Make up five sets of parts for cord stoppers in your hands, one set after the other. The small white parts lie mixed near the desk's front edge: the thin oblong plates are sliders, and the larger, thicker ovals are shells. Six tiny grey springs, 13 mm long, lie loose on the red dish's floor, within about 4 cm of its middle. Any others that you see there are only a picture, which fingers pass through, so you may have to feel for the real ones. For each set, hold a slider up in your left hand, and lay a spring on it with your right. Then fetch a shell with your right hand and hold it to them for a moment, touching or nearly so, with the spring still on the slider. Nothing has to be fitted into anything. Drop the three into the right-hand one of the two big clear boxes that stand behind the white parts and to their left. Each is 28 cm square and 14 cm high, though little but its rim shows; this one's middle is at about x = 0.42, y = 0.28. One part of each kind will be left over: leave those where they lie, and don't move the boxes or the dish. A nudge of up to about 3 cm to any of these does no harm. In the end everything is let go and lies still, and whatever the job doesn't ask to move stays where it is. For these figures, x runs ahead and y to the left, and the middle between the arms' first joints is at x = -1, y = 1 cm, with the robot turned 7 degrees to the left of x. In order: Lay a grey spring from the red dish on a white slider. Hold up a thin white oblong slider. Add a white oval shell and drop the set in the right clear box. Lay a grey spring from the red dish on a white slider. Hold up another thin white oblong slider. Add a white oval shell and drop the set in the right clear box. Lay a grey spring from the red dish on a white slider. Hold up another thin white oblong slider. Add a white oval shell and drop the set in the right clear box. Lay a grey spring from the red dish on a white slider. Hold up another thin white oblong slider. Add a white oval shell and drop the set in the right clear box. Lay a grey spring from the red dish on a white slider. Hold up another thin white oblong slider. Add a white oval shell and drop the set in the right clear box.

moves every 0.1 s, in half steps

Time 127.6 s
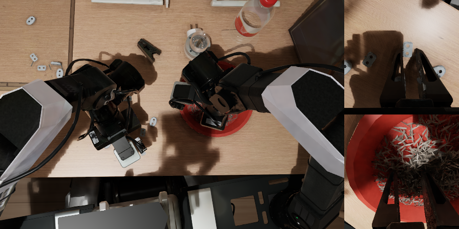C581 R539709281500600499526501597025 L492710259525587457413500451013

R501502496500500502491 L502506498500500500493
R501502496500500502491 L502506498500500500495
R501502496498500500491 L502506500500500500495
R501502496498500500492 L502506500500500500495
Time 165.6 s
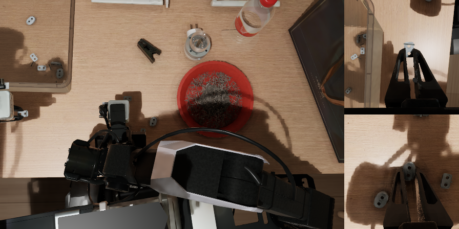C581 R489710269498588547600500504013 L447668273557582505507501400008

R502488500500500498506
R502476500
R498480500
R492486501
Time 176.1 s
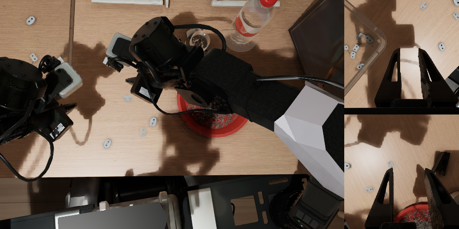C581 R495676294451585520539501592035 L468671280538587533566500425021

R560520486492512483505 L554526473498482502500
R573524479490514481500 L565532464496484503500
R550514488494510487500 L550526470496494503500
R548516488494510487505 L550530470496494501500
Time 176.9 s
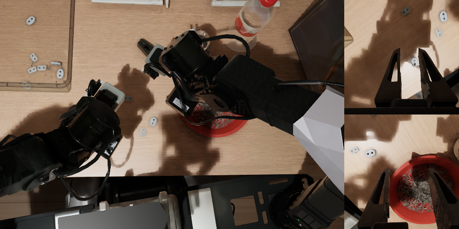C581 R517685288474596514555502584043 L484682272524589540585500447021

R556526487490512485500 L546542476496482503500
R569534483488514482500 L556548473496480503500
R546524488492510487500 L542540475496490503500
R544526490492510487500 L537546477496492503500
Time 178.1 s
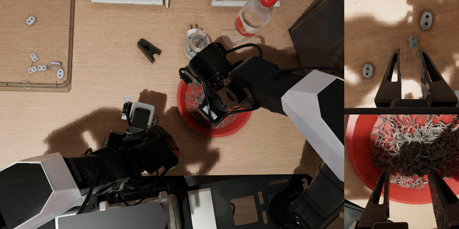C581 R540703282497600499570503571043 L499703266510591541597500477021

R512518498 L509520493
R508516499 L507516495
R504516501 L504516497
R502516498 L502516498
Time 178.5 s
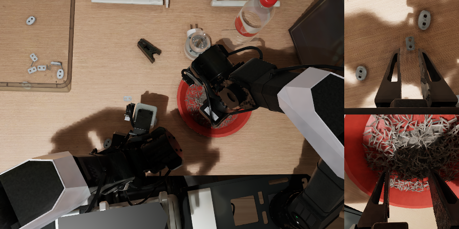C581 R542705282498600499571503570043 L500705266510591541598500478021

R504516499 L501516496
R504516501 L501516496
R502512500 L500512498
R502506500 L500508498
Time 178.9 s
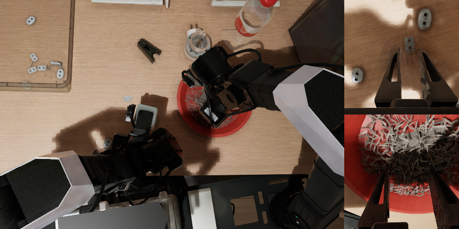C581 R542708281498600498571503570043 L500707265510591541598500478021

L498504498
hold
hold
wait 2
R500506500
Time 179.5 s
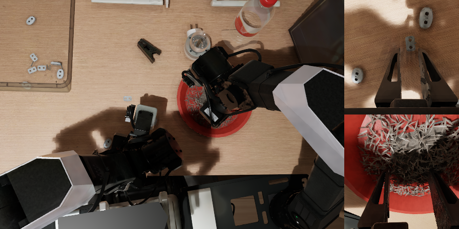C581 R542708281498600498571503570043 L500708265509591541598500478021

R500512500
R500514500
R502514500
R500500500
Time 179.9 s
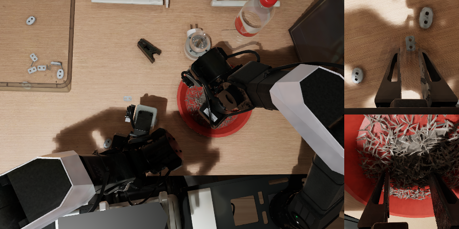C581 R542709282498600499571503570043 L500708265509591541598500478021

hold
hold
R500498500
R498496498
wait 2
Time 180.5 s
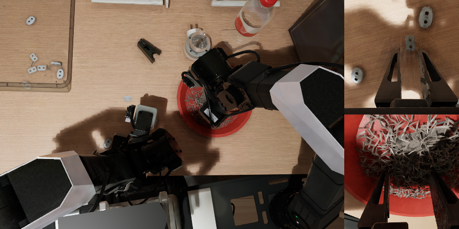C581 R542709281498600498571502570043 L500708265509591541598500478021

R500498502 L502506502
L501512506
L501516508
L499516508
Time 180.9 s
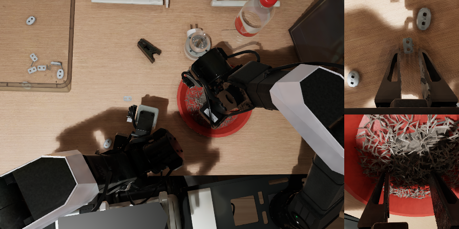C581 R542709281498600498571502570043 L501710265510591541597500477021

R500500502500500500495 L499510504502498500495
R500500502500500500495 L497506504502498500495
R500500500500500500491 L496504501500500502491
R500500500500500500491 L496504499498500502492
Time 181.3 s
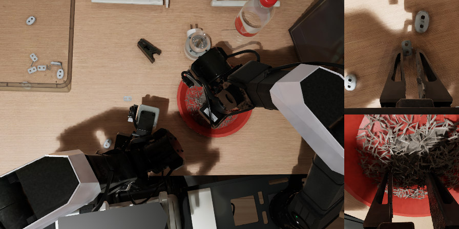C581 R542709281498600498571502570035 L502710266511590542597499478013

R500500500500500500491 L496504499498500502493
R500500500500500500491 L496504501500500502495
R500500500500500500491 L496504501500500502495
R500500500500500500491 L496504499498500502495
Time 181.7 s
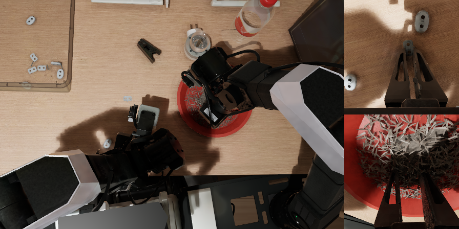C581 R542709281498600498571502570022 L502710266510590542597499478008

R500500500500500500491 L496504499498500502495
R500500500500500500491 L496504501500500502506
R500500500500500500492 L496502501
R500500500500500500493 L496502499
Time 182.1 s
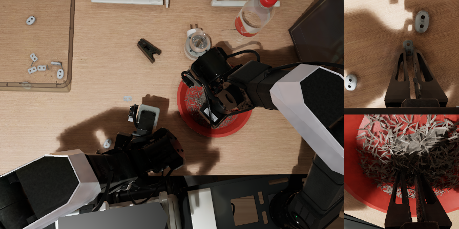C581 R542709281498600498571502570010 L501710266510590542597499477009

R500500500500500500495 L498504500
R500500500500500500495 L498502500
R500500500500500500495
hold
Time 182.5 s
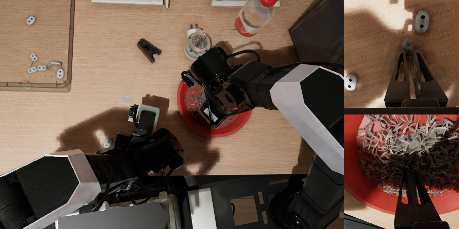C581 R542709281498600498571502570000 L501710266510590542597499477009

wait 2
R500500500500500500506
R500492500 L498490500
R500484500 L498478500
R498486502 L500480500
R498492502 L508482503
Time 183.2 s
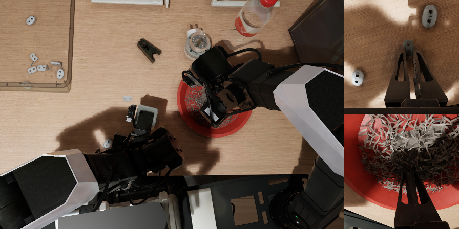C581 R542708281499600498571502570000 L499710265507591540597503477009

L512484504503500494500
L512486504503500494500
L510486503503500494500
L510486503503500494500
L510488501
L506494501
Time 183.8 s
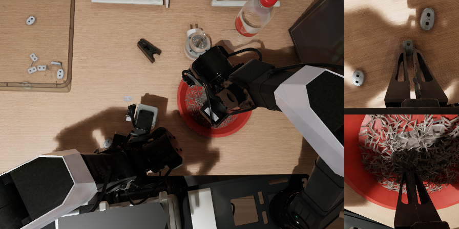C581 R542707282498600498571502570000 L500709266508591541597501477009

L504496499
hold
hold
L500506500
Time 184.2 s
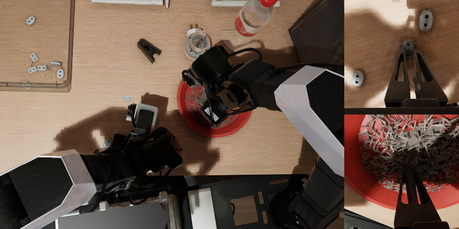C581 R542707282498600498571502570000 L500708266509591541597501477009

L500510500
L500512500
L498514498
L496512497500500502514
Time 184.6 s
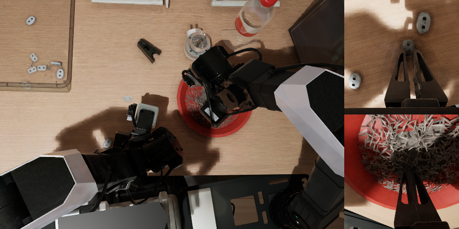C581 R542707282498600498571502570000 L501709266510590542597500478011

L496508497500500502514
L498504498498500502509
L498504498
hold
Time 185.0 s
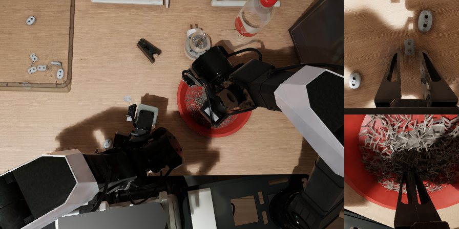C581 R542707282498600498571502570000 L501709266509590542597500478021

hold
hold
L499486492
L496470483
L499480490
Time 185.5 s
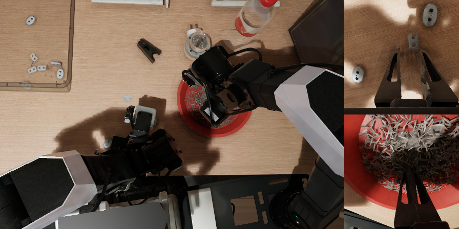C581 R542707282498600498571502570000 L499709265507591540598501479021

L506492501
L503502504
L502504502
hold
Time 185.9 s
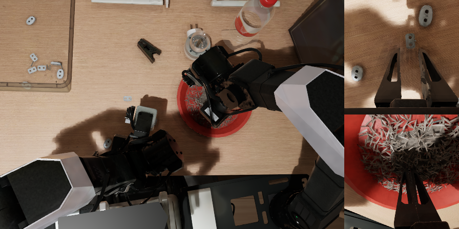C581 R542707282498600498571502570000 L500708265509591541598500478021

hold
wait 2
L503506506
L502512512
L502516514
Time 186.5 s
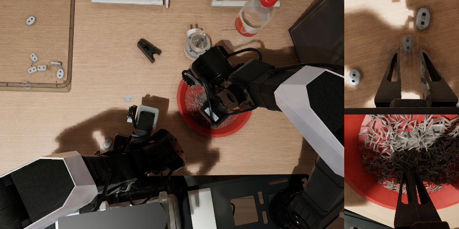C581 R542707282498600498571502570000 L501708265509591541597500478021

L500516514
L501512510
L499508504500500500495
L498504502500500500495
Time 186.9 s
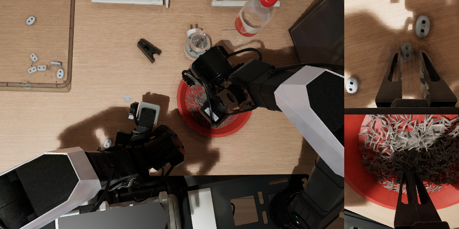C581 R542707282498600498571502570000 L502710267510590542597500478019

L496504499500500500491
L496504499500500502492
L494504499500500502493
L496502499500500502495
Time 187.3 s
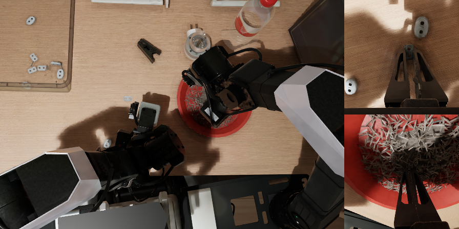C581 R542707282498600498571502570000 L502710267511590542597499478009

L496502499500500502495
L496502499500500502495
L496502499500500502495
L496490499500500502506
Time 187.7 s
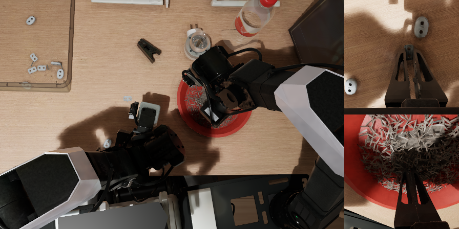C581 R542707282498600498571502570000 L502710267510590542597500478008

L496478497
L502480500
L510484503
L511488506503500494500
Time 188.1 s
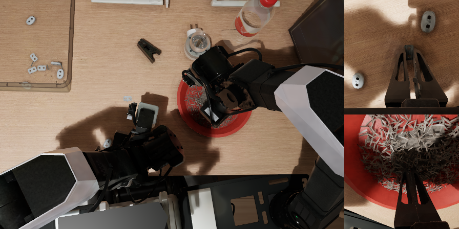C581 R542707282498600498571502570000 L500709267507591541597502477008

L510490503
L510490503
L510490503
L508492503
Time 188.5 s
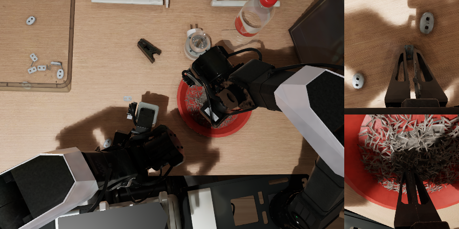C581 R542707282498600498571502570000 L500709267508591541597502477008

L506494501
hold
hold
hold
L500506500
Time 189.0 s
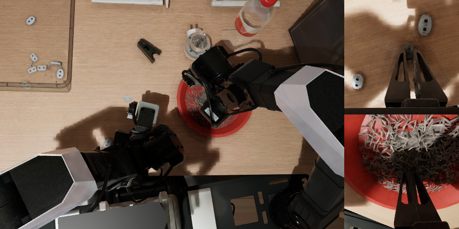C581 R542707282498600498571502570000 L501708267509590542597501477008

L500510500
L498514500
L496516497
L494514497498500502514
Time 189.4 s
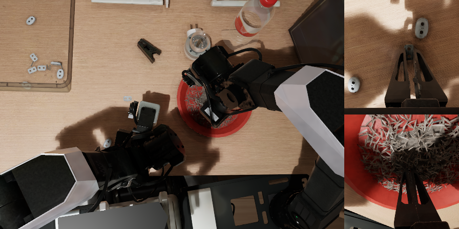C581 R542707282498600498571502570000 L502709268510590542597499478008

L496510497498500502514
L496506497500500502509
L496504499
L498504498
L496504497
L496504497
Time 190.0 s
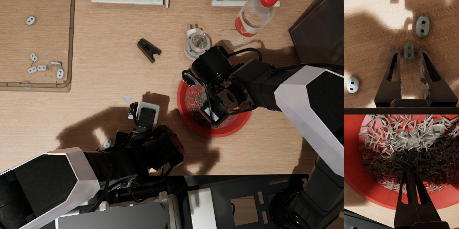C581 R542707282498600498571502570000 L501710267510590542597500478021

L495488489
L496470483
L499480490
L506492501
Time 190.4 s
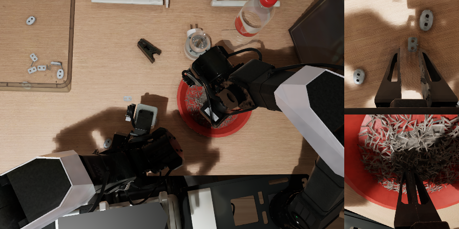C581 R542707282498600498571502570000 L500707266509590542598501478021

L503502504
L502504502
hold
hold
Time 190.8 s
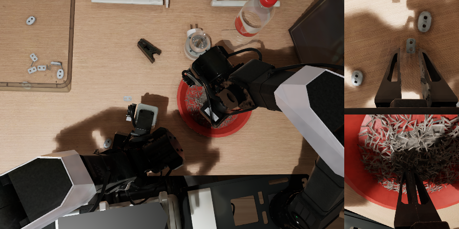C581 R542707282498600498571502570000 L500708266509590542598500478021

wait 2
L502506502
L501512504
L502516502
L502516502
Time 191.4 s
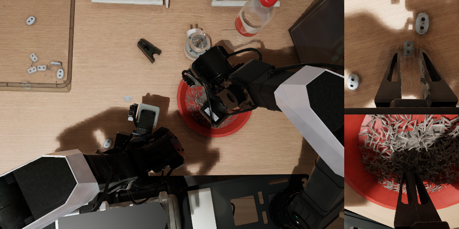C581 R542707282498600498571502570000 L501709266510590542597500478021

L500512502498500502495
L498506502498500500495
L498504502498500500491
L496502501500498502492
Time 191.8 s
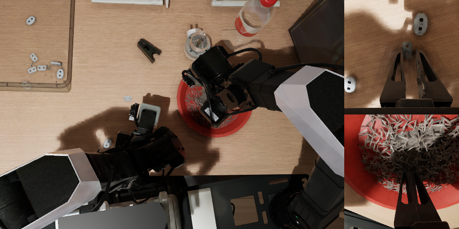C581 R542707282498600498571502570000 L502710267511590542597499477014

L496502501500498502493
L496504499500500502495
L496504499500500500495
L498502500500500500495
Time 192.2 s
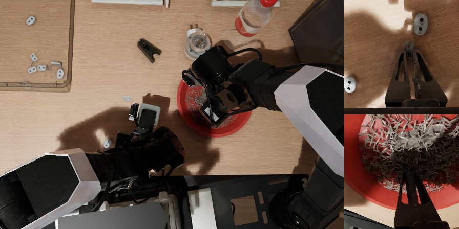C581 R542707282498600498571502570000 L502710267511590542597499477008

L496502499500500502495
L498490502500500502506
L498478500
L502480502
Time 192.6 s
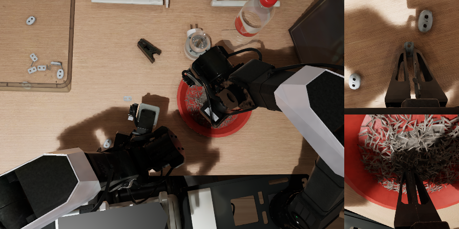C581 R542707282498600498571502570000 L500710266508591540597502477008

L506484503
L508488503
L506490501
L506490501
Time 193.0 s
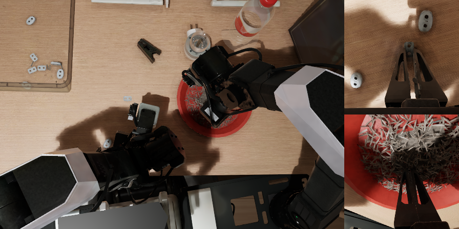C581 R542707282498600498571502570000 L500709266508591541597502477008

L508490503
L506492501
L504496501
hold
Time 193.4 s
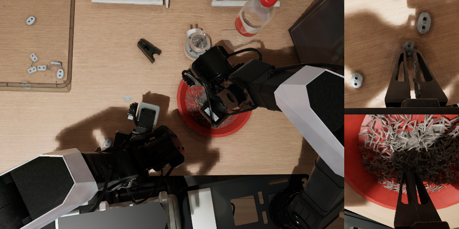C581 R542707282498600498571502570000 L501708267509591541597501477008

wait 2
R499500506500498500540
R498500512500496500540
R498502518500496500535
R498504518500496500516
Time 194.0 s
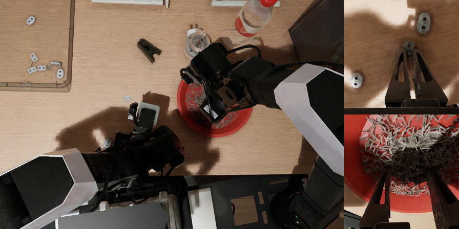C581 R541707283498600499569502572044 L501708267509591541597501477008

R500504516498496500505
R500502514
R500504516498496500500
R500504514
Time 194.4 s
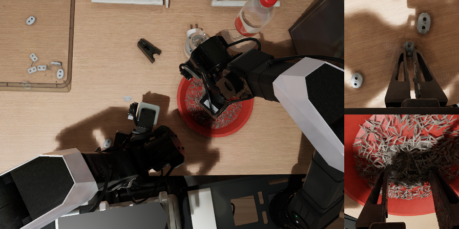C581 R542707286499600499567502574046 L501708267509591541597501477008

R501508508
R500512502
R500516498
R500516498
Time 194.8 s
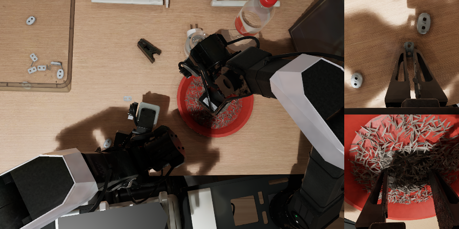C581 R541708287498600499567502574046 L501708267509591541597501477008

R503518496
R502518498
R500500500
R500500500500500500500
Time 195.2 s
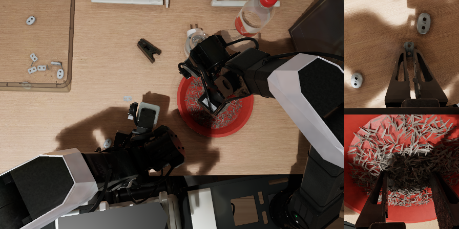C581 R541709287499600499567502574046 L501708267509591541597501477008

hold
hold
R500502500500500500495
R500504498500500500495
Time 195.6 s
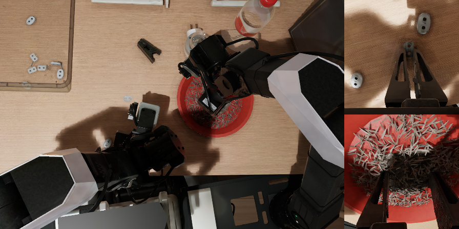C581 R541709287498600499567502574044 L501708267509591541597501477008

R500504500500500500491
R500502498498500500491
R500502498498500500491
R500502498500500500491
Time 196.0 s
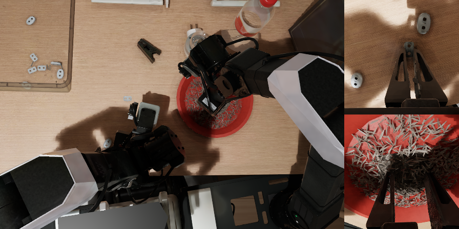C581 R541709288498600500567501574032 L501708267509591541597501477008

R500502498500500500491
R500502498498500500491
R501502496498500500491
R500502498500500500491
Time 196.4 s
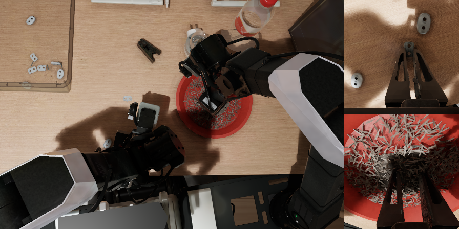C581 R541709288498600500567501574020 L501708267509591541597501477008

R500502498500500500491
R500502498498500500492
R500502498498500500493
R500502498498500500494
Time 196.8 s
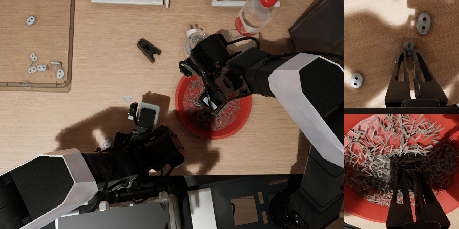C581 R542709288498600500567501574010 L501708267509591541597501477008

R500502498500500500495
R500502498500500500495
R502494498
R504484499
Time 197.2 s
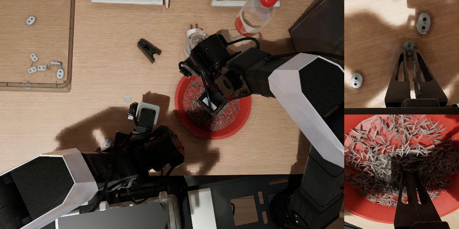C581 R541709288497600499567502574000 L501708267509591541597501477008

R502486500
R499488508
R497492510
R497492510
R497492510
R497492510
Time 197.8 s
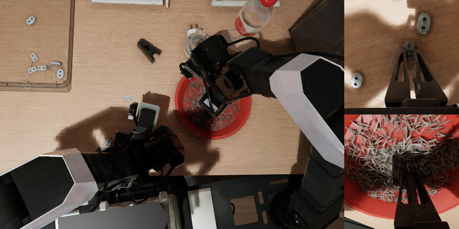C581 R542709287499600498567503574000 L501708267509591541597501477008

R497494508
R499496504
hold
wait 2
R495500505500498500528
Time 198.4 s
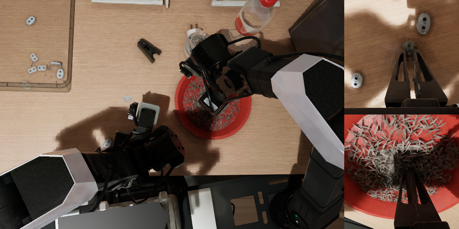C581 R541708287498600499567502574004 L501708267509591541597501477008

R493500509500496500528
R490502511498496500519
R491504509498496498500
R490504511498494498500
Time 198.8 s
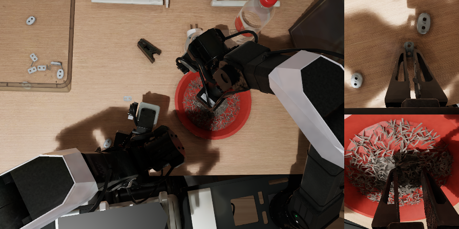C581 R540707290498600499565502576027 L501708267509591541597501477008

R490504511498494498500
R490504511
R491504509498496500500
R491504509498494500500
